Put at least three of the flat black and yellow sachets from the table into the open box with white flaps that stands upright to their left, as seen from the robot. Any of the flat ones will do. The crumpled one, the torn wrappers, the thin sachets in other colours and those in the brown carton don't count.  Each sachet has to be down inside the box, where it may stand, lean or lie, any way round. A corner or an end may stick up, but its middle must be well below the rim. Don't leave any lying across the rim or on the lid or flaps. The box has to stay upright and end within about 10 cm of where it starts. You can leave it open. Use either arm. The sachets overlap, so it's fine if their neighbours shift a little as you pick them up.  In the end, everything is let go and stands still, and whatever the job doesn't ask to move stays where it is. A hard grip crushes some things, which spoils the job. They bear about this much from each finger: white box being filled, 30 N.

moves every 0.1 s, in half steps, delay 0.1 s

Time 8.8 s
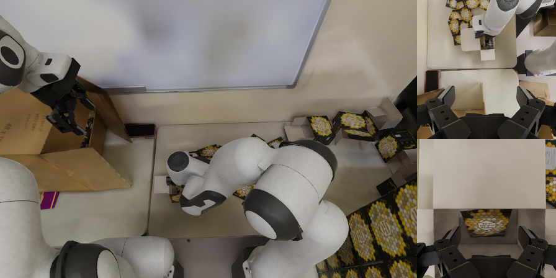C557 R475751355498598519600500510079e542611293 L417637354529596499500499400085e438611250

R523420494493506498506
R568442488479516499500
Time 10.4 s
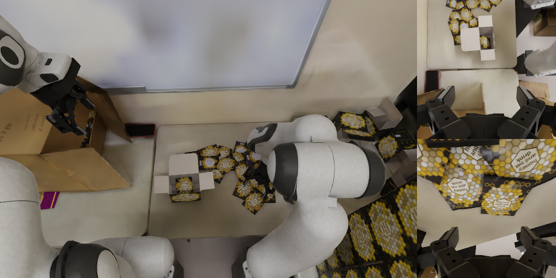C557 R552758346462579452580502440085e558613306 L417637354529596499500499400085e438611250

R536528499491510508500
R514510501497504503500
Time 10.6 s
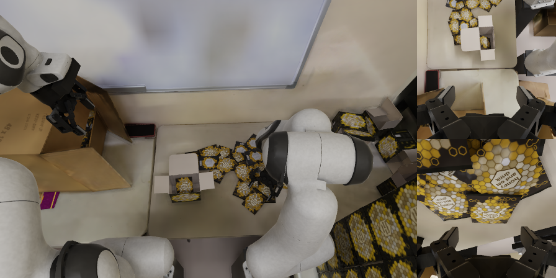C557 R557762346457575450577502437085e558616314 L417637354529596499500499400085e438611250

hold
hold
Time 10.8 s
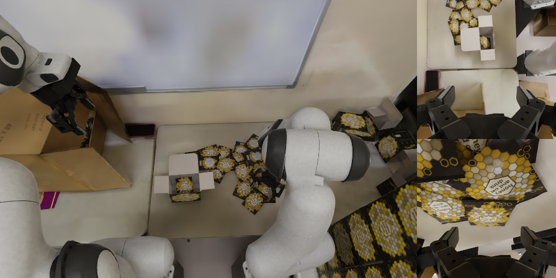C557 R558763346456574450577502436085e558617316 L417637354529596499500499400085e438611250

hold
hold
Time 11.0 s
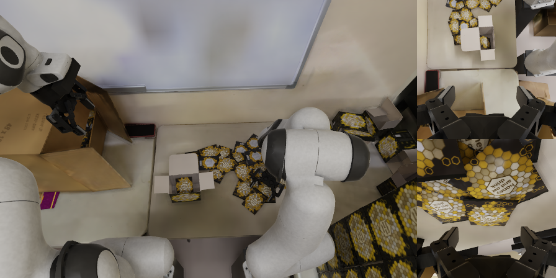C557 R558763346456574450577502436085e558617316 L417637354529596499500499400085e438611250

hold
R502518499499502498500
R500536500497506497500
R500546500
